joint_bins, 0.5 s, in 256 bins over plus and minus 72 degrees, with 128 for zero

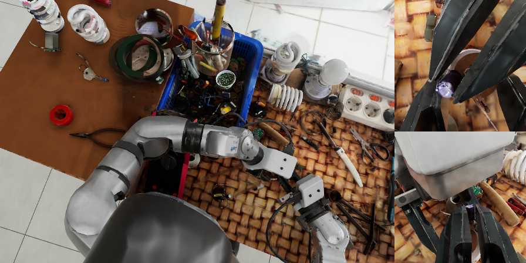R joints 12 -50 3 -13 39 -4 40, 238 -150 76, 61 74 -28, 77 -64 -2, 8. L joints -71 12 -67 9 -40 52 -22, 228 -149 29, -3 -66 -75, -100 4 0, 41. Camera 112 6 689, 20 8 -98, 38 -92 0

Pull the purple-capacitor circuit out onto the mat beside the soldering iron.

128 128 128 128 128 128 127 0 128 128 128 128 129 126 127 94
